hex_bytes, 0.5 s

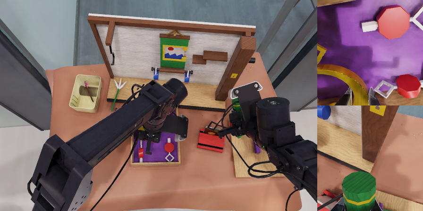R 208 662 241, -15 74 66, 95 -7 29, 26. L -37 763 216, -13 99 0, -14 -1 -99, 17. Camera 813, -1 93 37, 100 1 0

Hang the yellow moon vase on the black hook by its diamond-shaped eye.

800800800800800800FFF8017F980D800800800FFF
